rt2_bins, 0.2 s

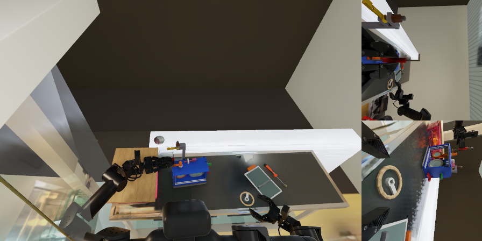R 301 -451 23, 67 69 -26, 72 -70 0, 103. L 457 41 253, 16 -99 -2, -99 -17 4, 12. Camera -85 24 1179, 68 -4 -73, -3 -100 2

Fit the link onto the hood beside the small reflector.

0 128 128 128 128 128 128 1 134 129 128 124 152 128 255
